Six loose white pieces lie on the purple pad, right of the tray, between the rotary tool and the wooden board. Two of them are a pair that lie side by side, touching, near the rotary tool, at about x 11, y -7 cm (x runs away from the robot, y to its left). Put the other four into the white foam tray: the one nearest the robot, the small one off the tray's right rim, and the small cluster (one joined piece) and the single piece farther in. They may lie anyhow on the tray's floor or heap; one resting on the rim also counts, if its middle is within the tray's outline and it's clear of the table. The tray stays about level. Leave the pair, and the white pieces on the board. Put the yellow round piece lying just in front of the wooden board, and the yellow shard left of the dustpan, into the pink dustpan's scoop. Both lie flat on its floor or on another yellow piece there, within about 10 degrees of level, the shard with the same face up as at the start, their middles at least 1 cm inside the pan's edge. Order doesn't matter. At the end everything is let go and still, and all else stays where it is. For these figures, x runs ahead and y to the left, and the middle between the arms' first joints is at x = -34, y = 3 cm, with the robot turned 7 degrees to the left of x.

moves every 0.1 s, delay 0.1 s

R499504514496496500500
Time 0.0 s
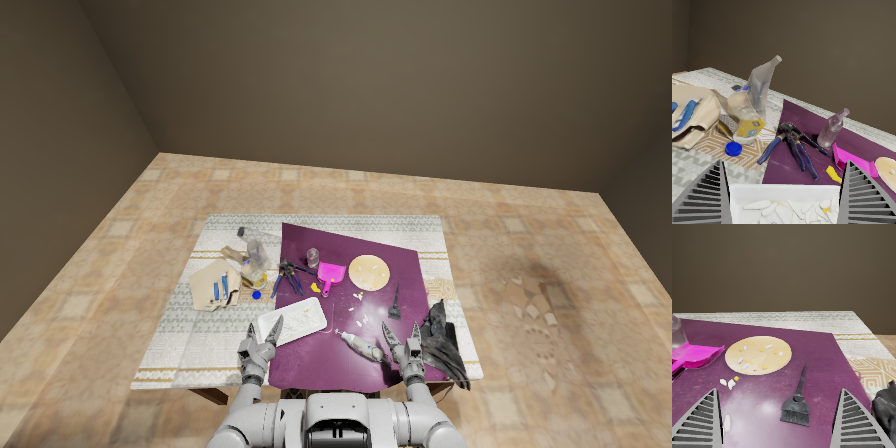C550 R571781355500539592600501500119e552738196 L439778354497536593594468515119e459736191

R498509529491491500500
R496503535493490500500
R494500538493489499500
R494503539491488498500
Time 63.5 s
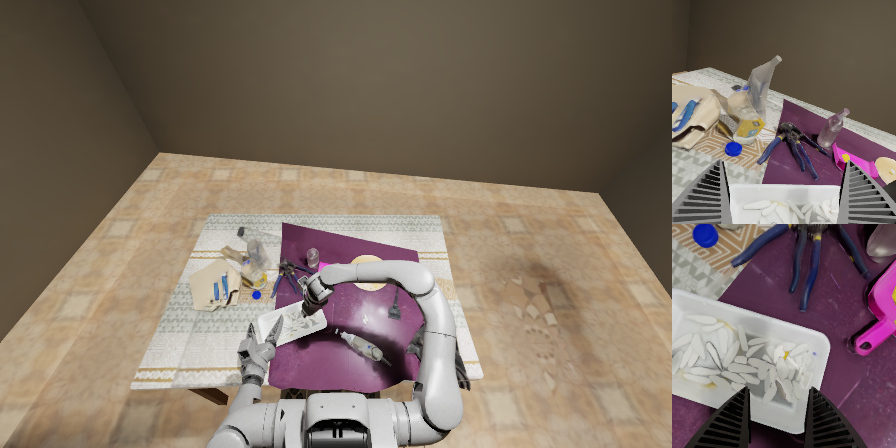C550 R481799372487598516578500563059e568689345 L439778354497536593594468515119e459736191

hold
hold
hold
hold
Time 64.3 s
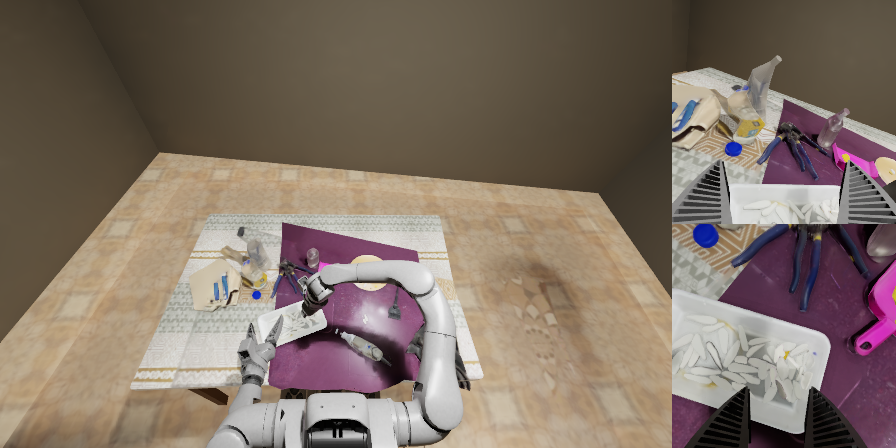C550 R481799372487598516578500563059e568689345 L439778354497536593594468515119e459736191

hold
hold
hold
hold
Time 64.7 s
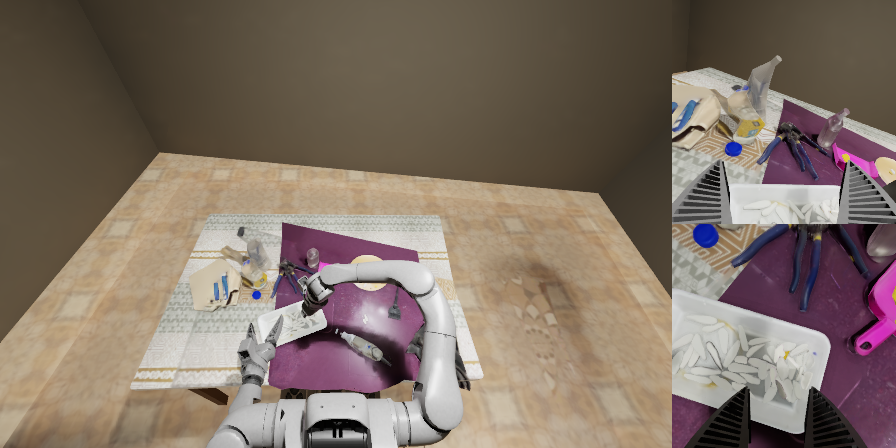C550 R481799372487598516578500563059e568689345 L439778354497536593594468515119e459736191

done
